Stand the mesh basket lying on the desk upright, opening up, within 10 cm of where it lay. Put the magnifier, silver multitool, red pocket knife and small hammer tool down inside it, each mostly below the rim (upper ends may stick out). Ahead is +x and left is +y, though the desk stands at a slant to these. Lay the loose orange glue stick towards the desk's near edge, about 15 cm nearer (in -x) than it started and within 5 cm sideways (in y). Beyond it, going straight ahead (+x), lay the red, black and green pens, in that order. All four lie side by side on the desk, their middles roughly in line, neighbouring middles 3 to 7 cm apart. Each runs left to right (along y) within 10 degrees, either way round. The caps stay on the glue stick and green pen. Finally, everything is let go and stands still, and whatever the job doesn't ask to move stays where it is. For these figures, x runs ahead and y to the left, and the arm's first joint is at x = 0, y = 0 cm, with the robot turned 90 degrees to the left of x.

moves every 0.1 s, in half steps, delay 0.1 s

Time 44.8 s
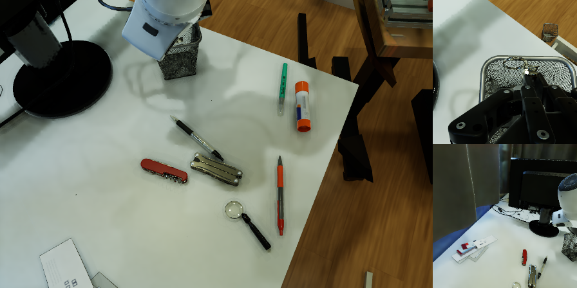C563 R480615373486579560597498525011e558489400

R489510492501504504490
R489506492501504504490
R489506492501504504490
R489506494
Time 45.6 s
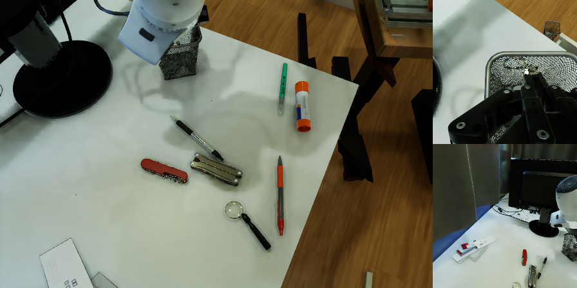C563 R479617372486579559597500523011e557491400

R502496502
R503494504
R503496504
R502498502
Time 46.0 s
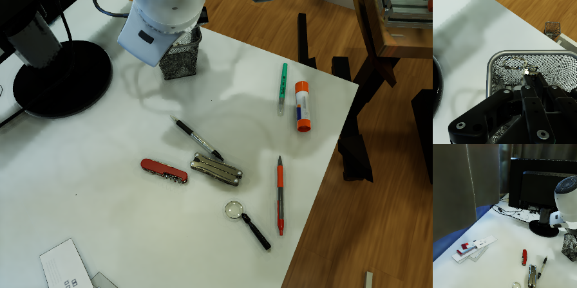C563 R479617372486579560597500523011e557492399

hold
hold
hold
R502498502500500500514
R502498502500500500508
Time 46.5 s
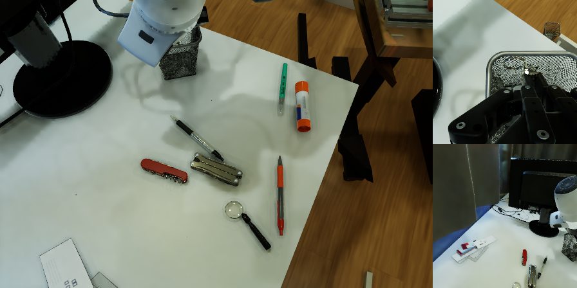C563 R479617372486579560597500523011e557492399

R502498502500500500508
hold
hold
hold
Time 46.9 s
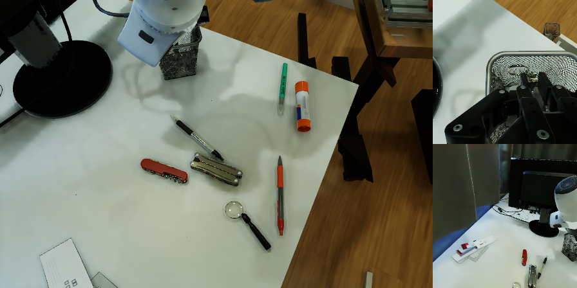C563 R479617372486579560597500523018e557492399

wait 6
R504466489
R507434479498498500500
R513430451494486499507
R521440430489476496507
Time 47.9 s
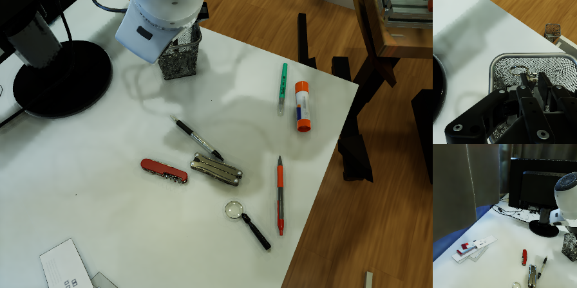C563 R478611369484579560597502524020e558490399

R529462429489472492505
R532492424488468490500
R528518421486466490500
R525532415486464490500
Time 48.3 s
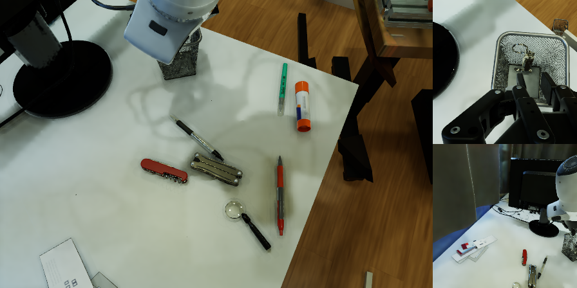C563 R482605359479581554594501535025e562486398

R522538411486462490500
R519540406486462488500
R519542402486462488500
R517544402486464488500
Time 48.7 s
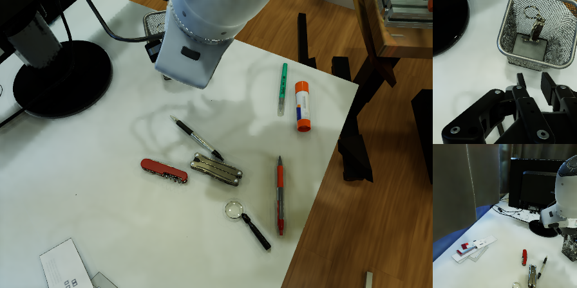C563 R487609344473585544586500552025e563486396

R512542407486466490500
R507540414488470490500
R500536423489474492500
R494530438491480491500
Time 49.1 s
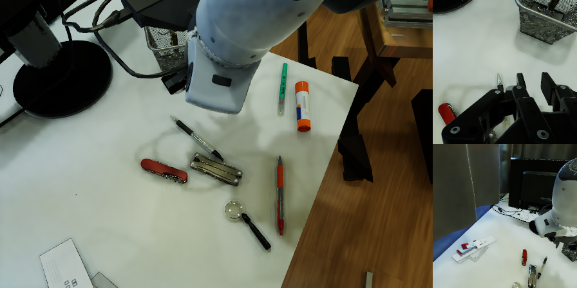C563 R490612335470588537578500562025e564488394

R492528447493482493500
R490526451493484493500
R492524453493486493500
R493524455493486495500
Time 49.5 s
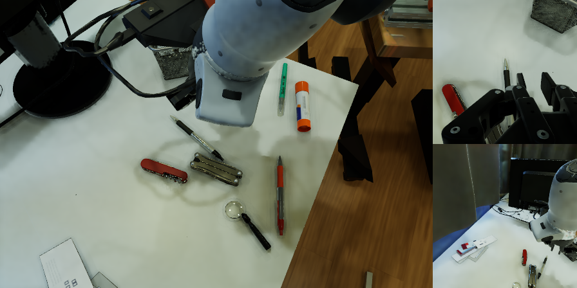C563 R491614330470589534574499568025e563490393

R493522457493488495500
R491522459493488495500
R491522459493488495500
R492522461493490495500
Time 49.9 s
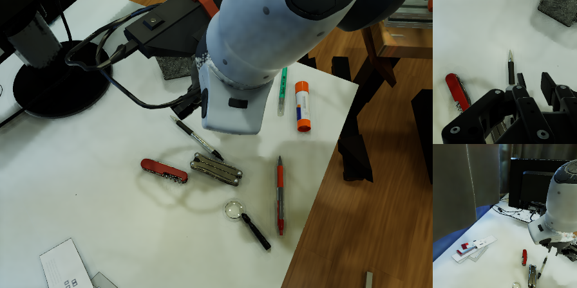C563 R492615326470590532571499570025e563491392

R491520467493492495500
R489518471493494495500
R488518476495494497500
R488516478495494497500
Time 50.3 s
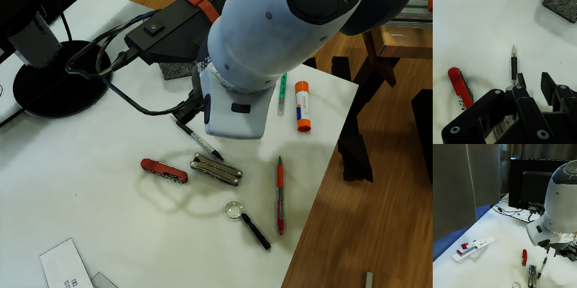C563 R492615325470590531570499572025e563492392

R488516478495494497500
R489516480495494497500
R491516481495496497500
R494512489
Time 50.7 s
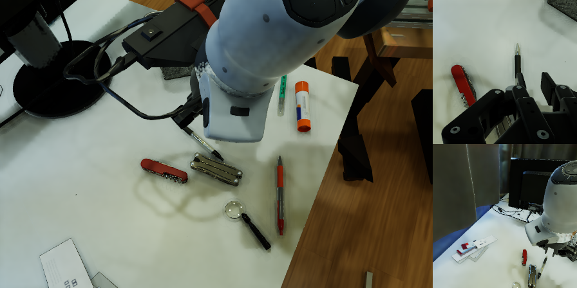C563 R492616323469591529568499573025e562493392

R495508495
hold
hold
R502496502
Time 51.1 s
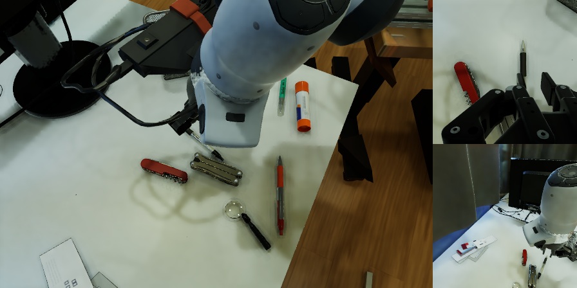C563 R491618322470591528568500574025e561495391

R504496501
R504498501
R502498502
R503498504
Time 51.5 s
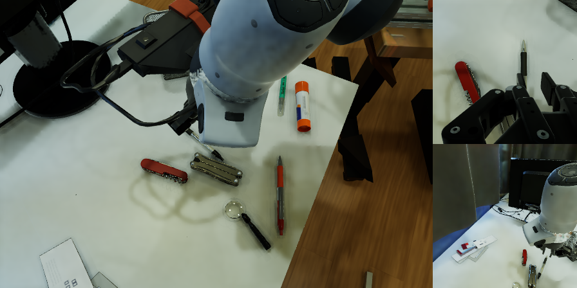C563 R491618321470591528568500574025e561495391

R503498504
R503498504
R503498504
R501526504
R501548504
R501560504
R496566503
R492560501
R489550498
